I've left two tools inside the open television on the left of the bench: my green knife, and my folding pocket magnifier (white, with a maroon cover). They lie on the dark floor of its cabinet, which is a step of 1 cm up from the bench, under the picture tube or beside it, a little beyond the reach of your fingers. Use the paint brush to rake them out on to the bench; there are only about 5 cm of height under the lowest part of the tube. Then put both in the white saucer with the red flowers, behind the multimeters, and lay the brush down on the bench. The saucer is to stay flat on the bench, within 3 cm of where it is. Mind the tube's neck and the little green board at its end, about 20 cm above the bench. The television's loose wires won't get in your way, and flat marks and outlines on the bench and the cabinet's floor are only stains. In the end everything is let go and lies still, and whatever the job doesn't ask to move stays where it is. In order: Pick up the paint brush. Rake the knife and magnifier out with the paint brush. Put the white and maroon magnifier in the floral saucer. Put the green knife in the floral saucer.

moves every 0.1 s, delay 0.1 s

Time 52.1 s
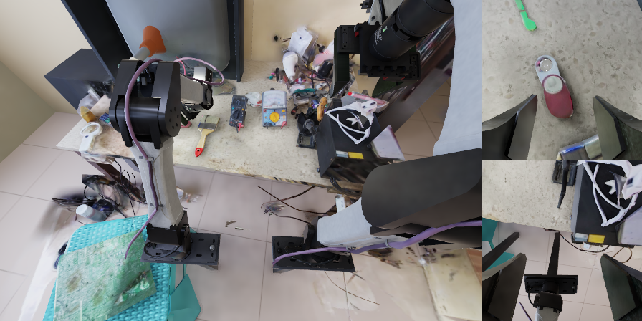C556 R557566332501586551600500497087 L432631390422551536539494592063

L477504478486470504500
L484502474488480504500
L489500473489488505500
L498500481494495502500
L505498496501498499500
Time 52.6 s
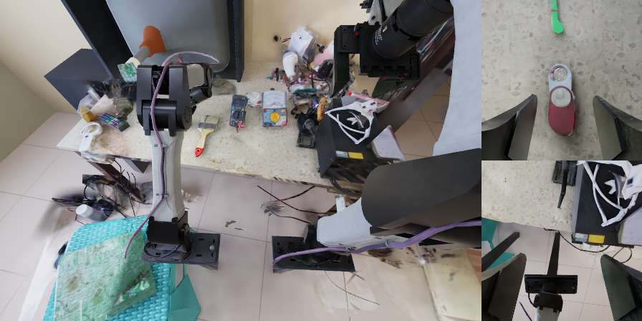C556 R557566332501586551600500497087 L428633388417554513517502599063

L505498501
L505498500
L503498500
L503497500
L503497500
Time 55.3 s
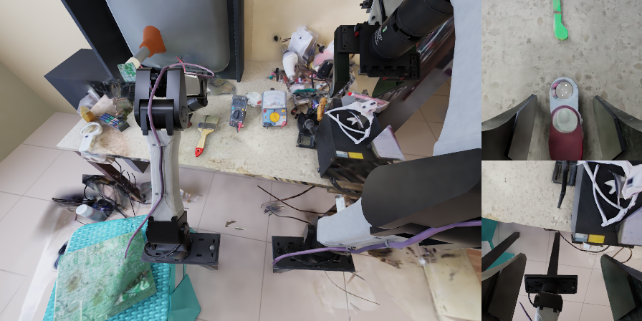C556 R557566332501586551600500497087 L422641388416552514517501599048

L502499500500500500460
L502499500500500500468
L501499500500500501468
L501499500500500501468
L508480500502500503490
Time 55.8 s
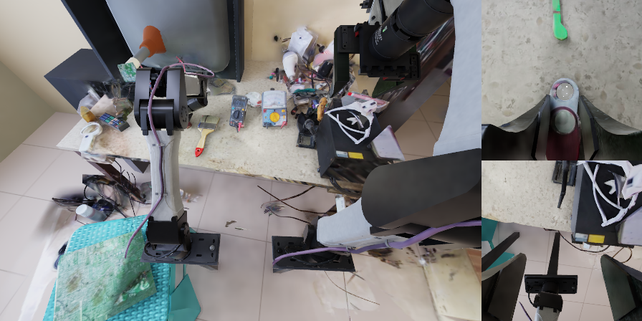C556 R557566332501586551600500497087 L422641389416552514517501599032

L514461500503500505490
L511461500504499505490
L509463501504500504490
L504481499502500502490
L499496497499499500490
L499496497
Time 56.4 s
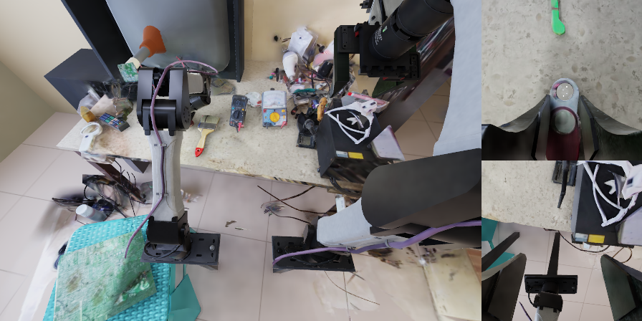C556 R557566332501586551600500497087 L425639389416552514517500599032

L500496497
L501495498
L501495497
L501495497
L501495497
L501495497
L501495497
L501495498
L500495499
L500495500
L500495501
L500495501
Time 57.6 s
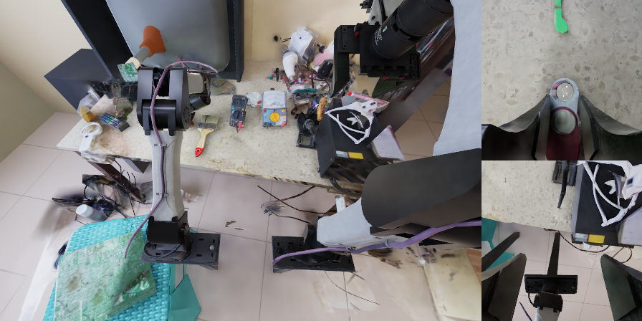C556 R557566332501586551600500497087 L425639388416552513517501599032

L506473501502500502490
L512452501504501504490
L523449508504510502490
L534450514505519501490
L542456528506533501490
L544466542507543502490
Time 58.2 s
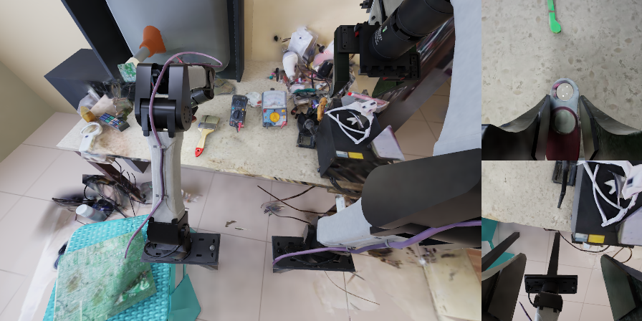C556 R557566332501586551600500497087 L434629390420552529535501594032

L543472557509550503490
L543470569512554504490
L542473580512556504490
L543475586513557504490
L548477585511558504490
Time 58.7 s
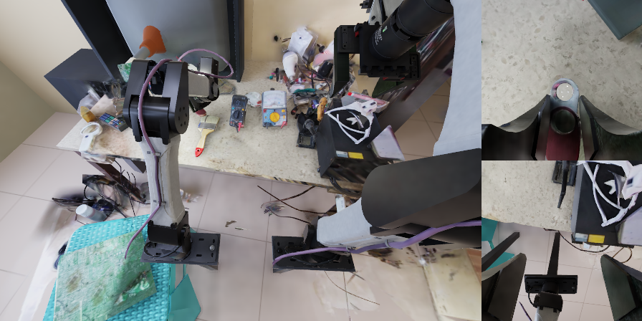C556 R557566332501586551600500497087 L447628407448552568579500561032

L551484581508559504490
L566488574506559504490
L582487566506559504490
L592489550506555503490
L595495534503552503490
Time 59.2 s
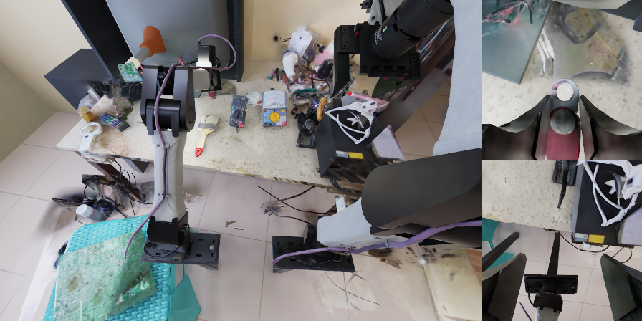C556 R557566332501586551600500497087 L466624435498547588600499502032

L599505512502548503490
L599511499502546502490
L593515487502543502490
L587512487504541501490
L575509486505538500490
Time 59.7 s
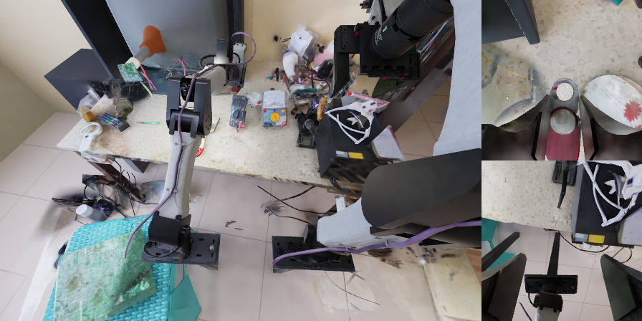C556 R557566332501586551600500497087 L502627436544548576586501450032

L566507485506536499490
L553508482505532498490
L544509481505529498490
L526508487504524498490
L513506494505520498490
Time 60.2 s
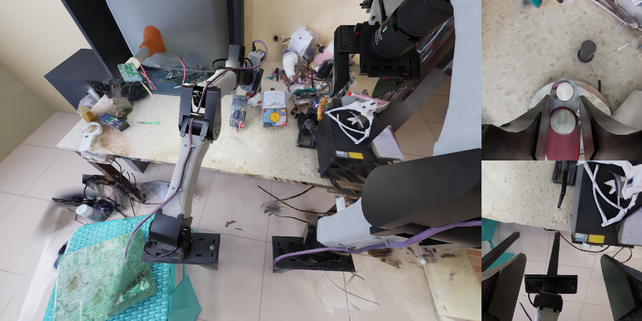C556 R557566332501586551600500497087 L516631430565547559567500426032

L508502498505514498490
L507501498504511498490
L504501498501505499490
L502501498499501500490
L501502499
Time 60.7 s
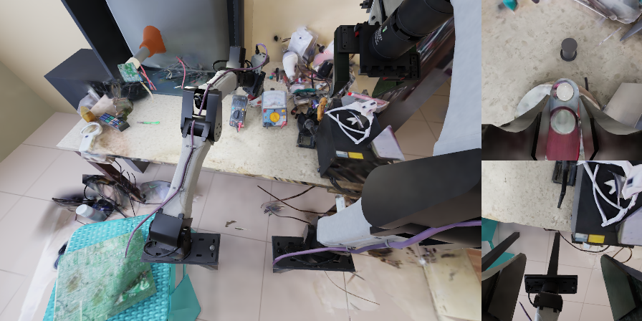C556 R557566332501586551600500497087 L517632428569548554562499422032

hold
L502497503
L503497503503501499490
L503496503503501499490
L503495504503501499490
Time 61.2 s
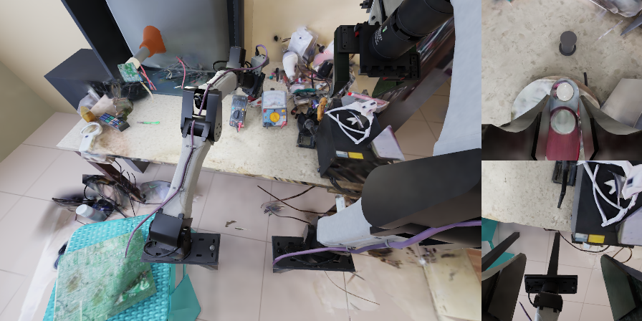C556 R557566332501586551600500497087 L517633428568550554563499422032

L504496503503502499490
L504495503503502499490
L504494504504502498490
L504493505505502498490
L504493505505502498490
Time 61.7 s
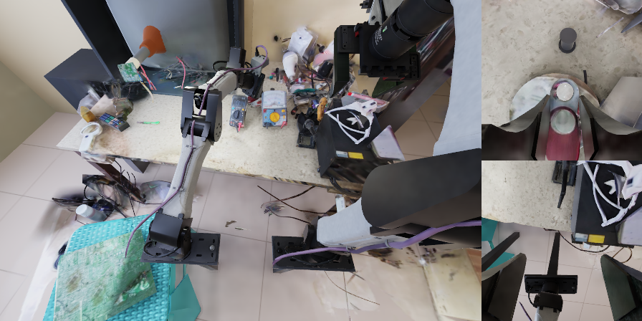C556 R557566332501586551600500497087 L517634427567551554563498423032

L504493505505502498490
L505493505505502498490
L510505505506502499490
L515516505507503500490
L514511508508502499490
L514504511508502498490
L514502508507502498490
L512501507506502498490
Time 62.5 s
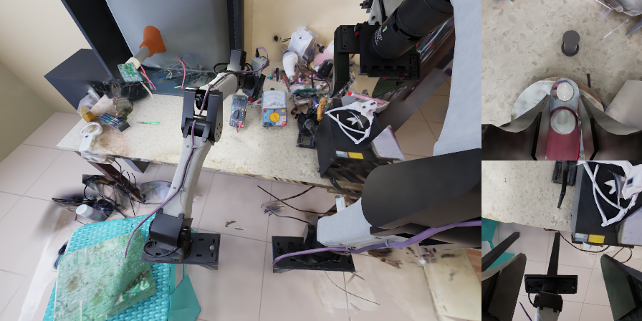C556 R557566332501586551600500497087 L518636429567549555563500423032

L506499504503501499490
L500500501501500500490
L501500501501500500514
L501500500501501499511
L502500500501501499510
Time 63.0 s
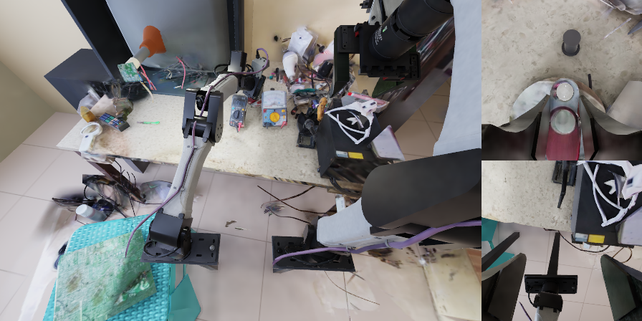C556 R557566332501586551600500497087 L517636429567549556564500423042

L502500500
L503499500
L503499500
L503468503506502496500
L502435507510504493500
L493429515512496493500
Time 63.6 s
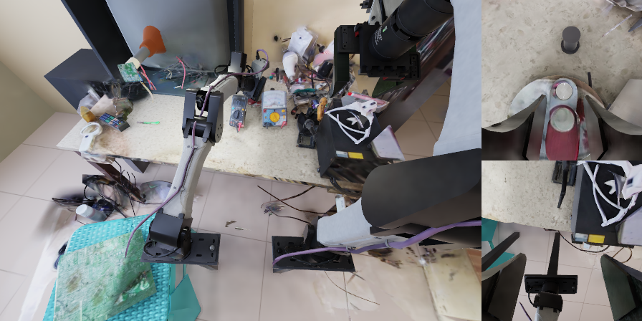C556 R557566332501586551600500497087 L518636429568549555563500423042

L484425522514488494500
L463432529511476495500
L445442534509466496500
L426454533508459496500
L413463529507455496500
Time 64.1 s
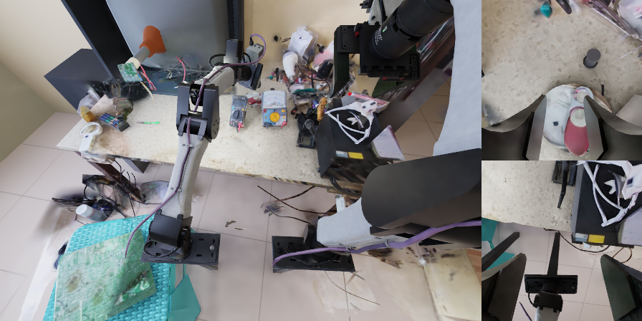C556 R557566332501586551600500497087 L507624435553545572580501441042

L406466519508453496500
L404462513510452496500
L405461497513450497500
L407460486515449497500
L415464471517447498500
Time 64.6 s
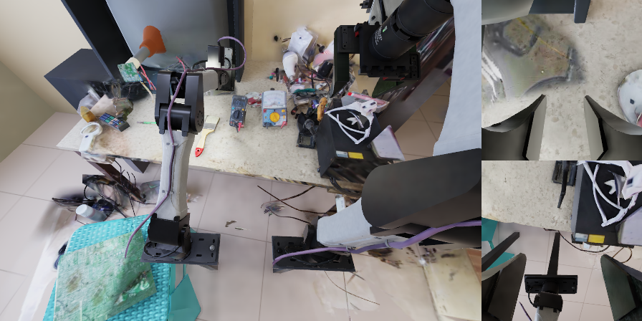C556 R557566332501586551600500497087 L469629430499550587600502500042

L422465464518445499500
L431472456516445501500
L437478450514444502500
L433485446512442504500
L430492443511440506500
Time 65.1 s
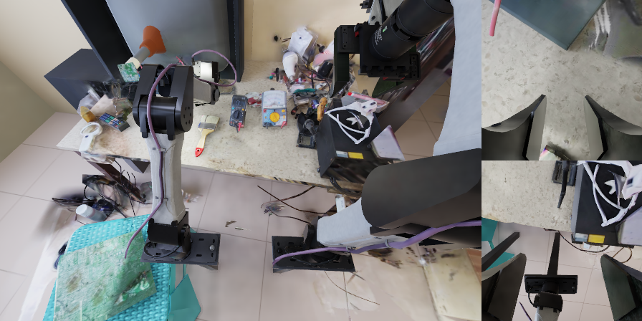C556 R557566332501586551600500497087 L446632412448545573583506555042

L433496443509440507504
L436502441506440509500
L438503444504444510500
L436507445501448511500
L436522449495462508500
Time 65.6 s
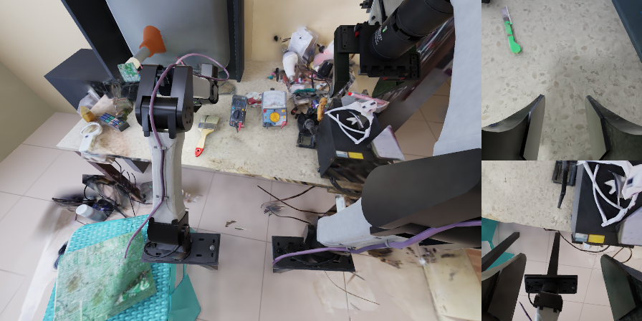C556 R557566332501586551600500497087 L424632397410537524525498597046

L439532457491475505500
L441512473495486504500
L444488491501493504500
L448484499501498505500
L452482506502500504500
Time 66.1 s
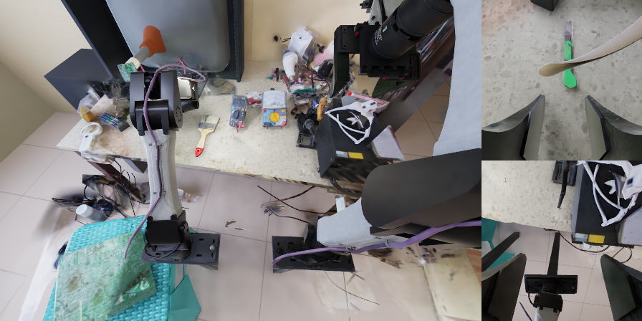C556 R557566332501586551600500497087 L404640388407536506508503600046

L462490508501501503500
L471500507499502502500
L484502504497502502500
L492504502497502501500
L499500502498501501500
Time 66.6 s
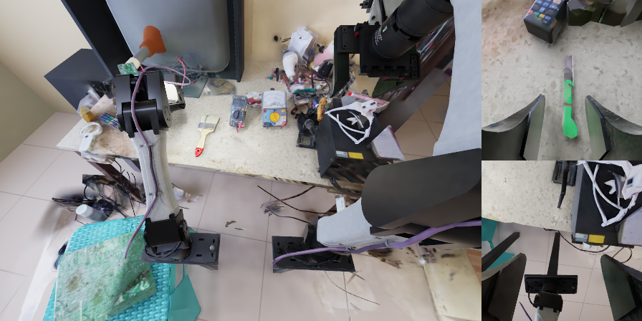C556 R557566332501586551600500497087 L393639390407535508509501600046

L502496502500501500500
L502497500
L501497500
L500496499
L499496499
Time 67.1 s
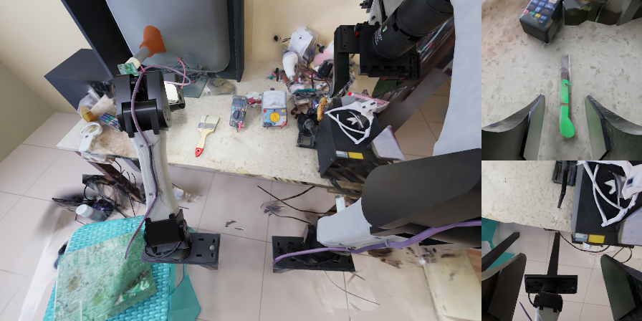C556 R557566332501586551600500497087 L394639391407536509510501600046

L499496499
L499496498
L500496499
L499496499
L499496499
L499496498
L500496499
L499496499
L499496498
L492502498498498501500
L486507497496497500500
L484509500497497500500
L480510501497497500500
L484514497496498500500
L490516495495499500500
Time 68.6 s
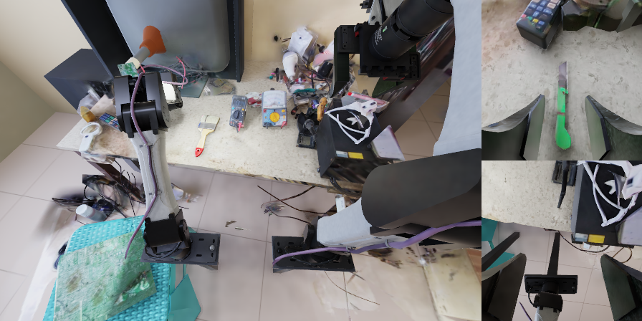C556 R557566332501586551600500497087 L390640391407536507508500600046

L495512497496499501500
L496510498497499501500
L499506499498500501500
L501502501500500500500
L501502501500500500460
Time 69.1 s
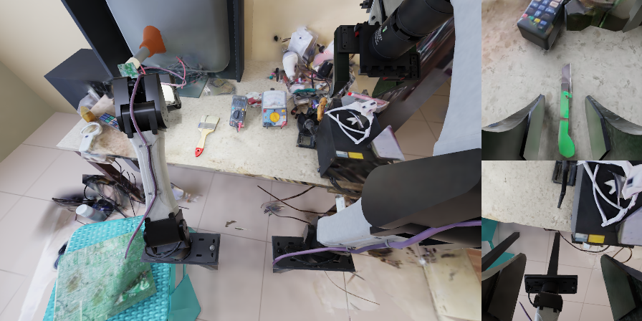C556 R557566332501586551600500497087 L389641391407537507508501600046

L501502500499500501460
L500502499499500501471
L499502499499499501492
L499502499499499501492
L499502498499499501492
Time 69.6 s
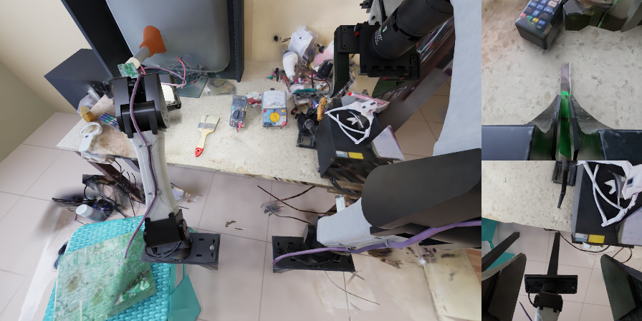C556 R557566332501586551600500497087 L389641391407537507508500600008

L506479499500499503492
L513456500502498505492
L512457499502497505492
L509458500503498505492
L503478500502498503492
L497499497499499501492
L496502496
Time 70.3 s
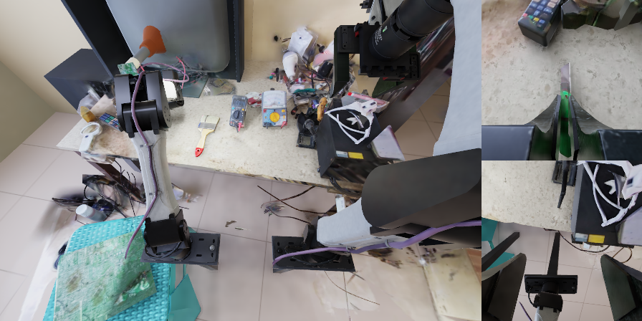C556 R557566332501586551600500497087 L393638391407537508508500600009

L497501496
L499501497
L499501497
L499501497
L499501497
L499501497
L499501497
L499501497
L499500497
L499500498
L499499498
L499499498
L499499498
L512486499501499502492
L526473499503499504492
L542487495500499504492
L556501493497500504492
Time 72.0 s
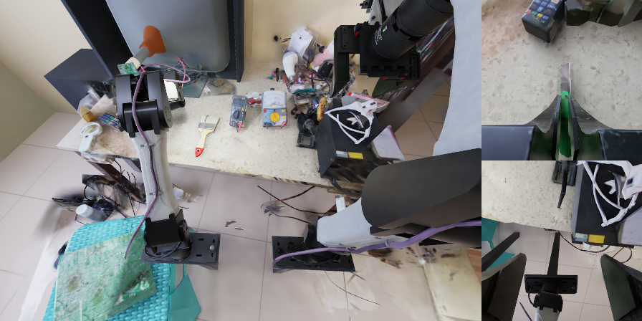C556 R557566332501586551600500497087 L397638391407536507508501600008

L563494491497500504492
L560486489497499504492
L556474498500506501492
L554468504500515498492
L550469520500528498492
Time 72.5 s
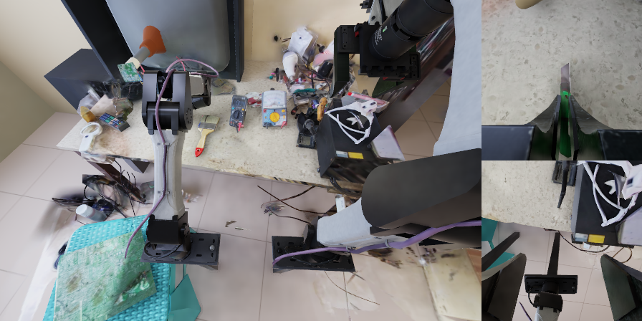C556 R557566332501586551600500497087 L423637391408536515517503599008

L549461541503539497492
L550455562508547496492
L552454573509552497492
L550467578506554498492
L546477579504556499492
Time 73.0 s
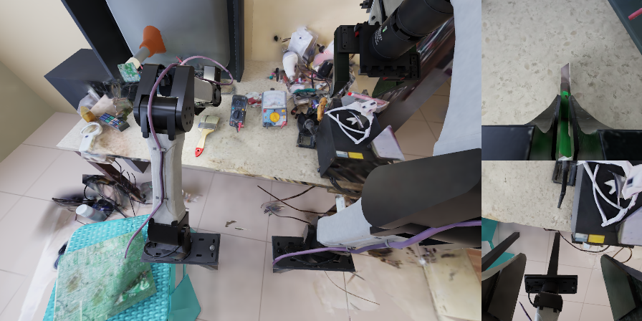C556 R557566332501586551600500497087 L439631405428542556563503578009

L549480574502557500492
L553482570500558500492
L555483566500556500492
L559485560500555499492
L571490548499553499492
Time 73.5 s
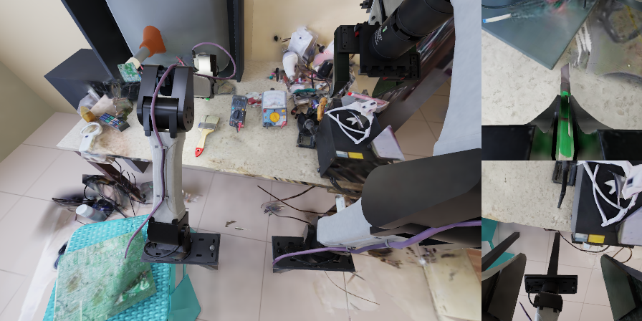C556 R557566332501586551600500497087 L456626429477544587597502525008

L582497536497552499492
L586506522496548500492
L586510511495544500492
L589513501496542500492
L589512497498540499492
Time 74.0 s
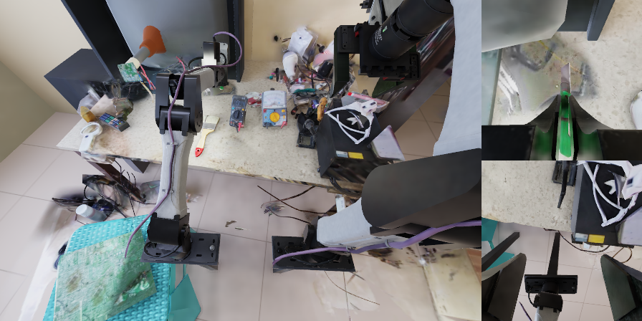C556 R557566332501586551600500497087 L481626441521546586597502475008

L579511492500536499492
L570510490502533498492
L557510487502529498492
L549507487502527498492
L540504489502524498492
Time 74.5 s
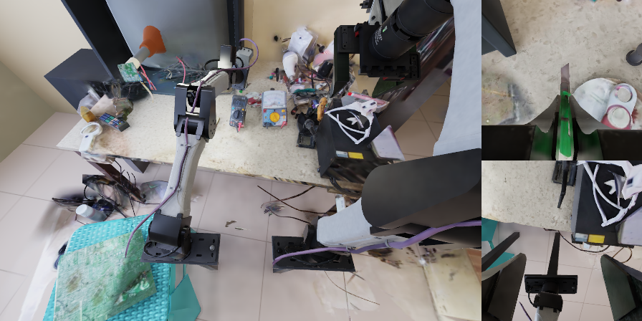C556 R557566332501586551600500497087 L504632438551547573581502442008

L534501491502521498492
L526499493501516498492
L520499493500512498492
L509500494499506498492
L501500495497501499492
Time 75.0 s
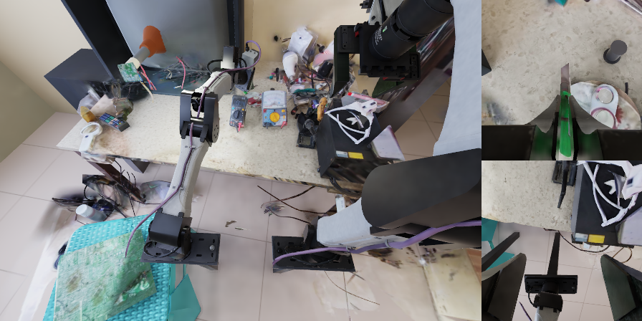C556 R557566332501586551600500497087 L508632438558546568575502434008

L501500496
L502495498
L503492499
L504491499
L504491499501502498492
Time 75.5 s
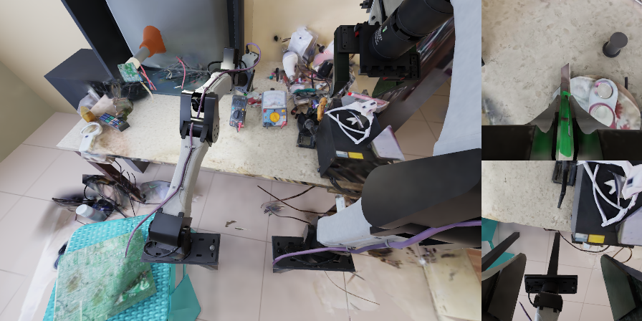C556 R557566332501586551600500497087 L507634436557548566575501434008

L504491500501502498492
L504491500501502498492
L504490500501502498492
L504490500502502498492
L504490500502502498492
L505490500502502498492
L505487501503502498492
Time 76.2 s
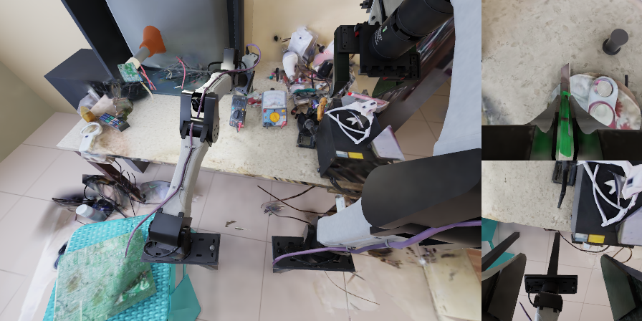C556 R557566332501586551600500497087 L507635436557549566575500434008

L505486502503502498492
L504486502503502498492
L510471502507504495492
L516457503511507493492
L519457502512508493492
L522449503514509492492
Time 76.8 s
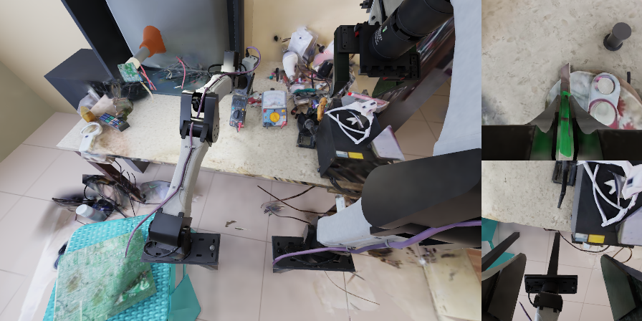C556 R557566332501586551600500497087 L508637436558549565575500434008

L520451502512508493492
L519451503511507493492
L511473502507504496492
L504495501502502499492
L504494501502502499514
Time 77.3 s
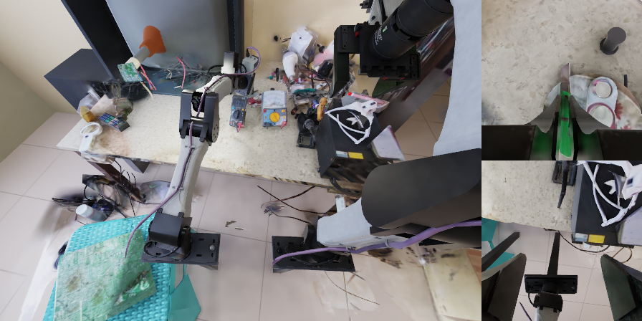C556 R557566332501586551600500497087 L508637436560547565574500432008

L505491501502502498513
L505490501502502498511
L505490501502502498500
L505490501502502498500
L505490501502502498500
L504457504507503495500
L504424507511504492500
L493421510512498493500
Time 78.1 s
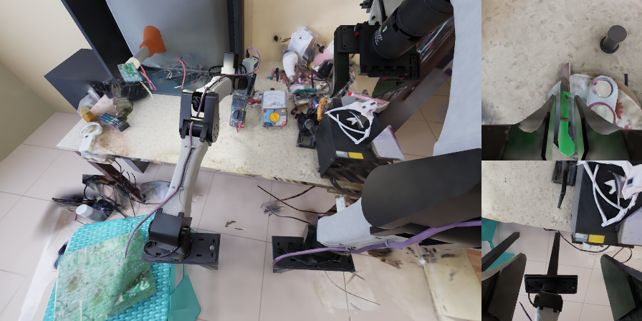C556 R557566332501586551600500497087 L509637436560547565573500432020

L484420513513491494500
L462432512510480495500
L444445513507470496500
L429456511505463497500
L421460510504459497500
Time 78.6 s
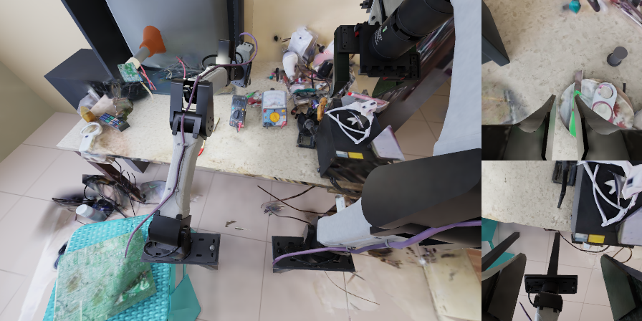C556 R557566332501586551600500497087 L498624437546544577586500449020

L419460500504460497500
L420457491505463497500
L425456481507469497500
L430453477508473498500
L444454480509480498500
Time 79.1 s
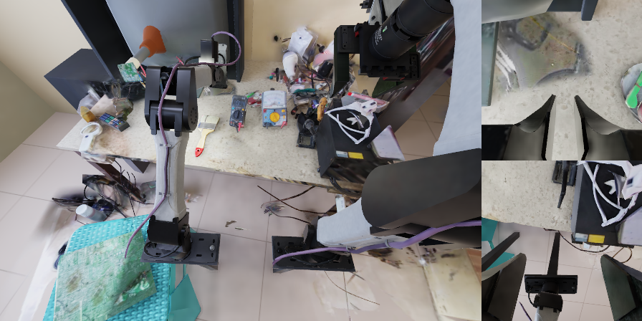C556 R557566332501586551600500497087 L467622427507551586600500491020

L457457485510485498500
L476463494510491498500
L488470500509495499500
L498490501504499499500
L503508497498501500500
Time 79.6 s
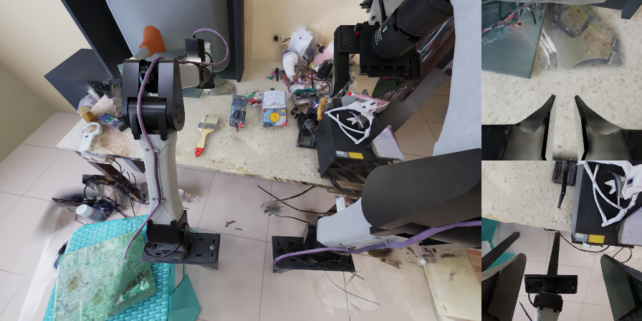C556 R557566332501586551600500497087 L459618424500549587600501500020

L503508497
L503505498
L501505498
L500505498
L500505498
L501505499
L501504499
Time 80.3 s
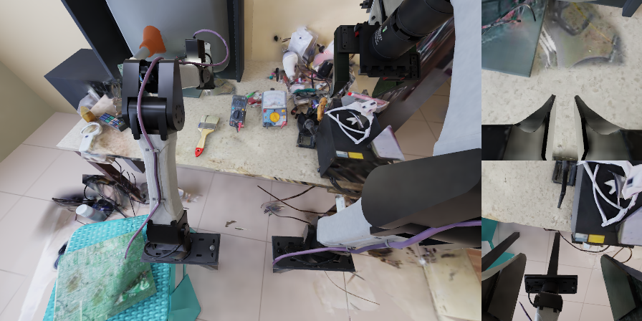C556 R557566332501586551600500497087 L459619423500550586600501500020

L501503500
L501503500
L501503500
L501503500
L501503500
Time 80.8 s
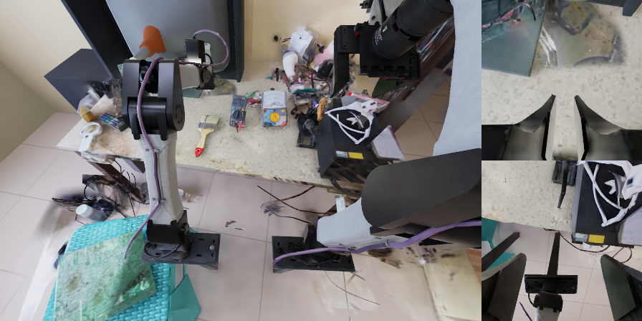C556 R557566332501586551600500497087 L459619423500550586600501500020

L501503500
L500502500
L500502500
L501502500
L501502500
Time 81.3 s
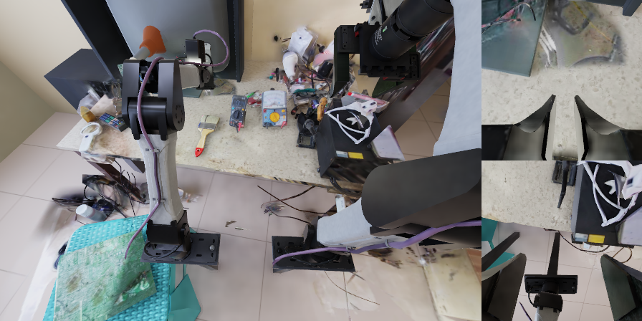C556 R557566332501586551600500497087 L459619423500550586600501500020

L501502500
L500502500
L501502500
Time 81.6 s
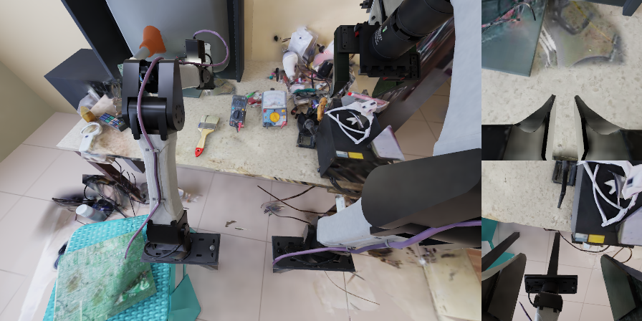C556 R557566332501586551600500497087 L459619423500550586600501500020

L500502500
L500502500
L500502500
hold
L501502500
L500502500
done
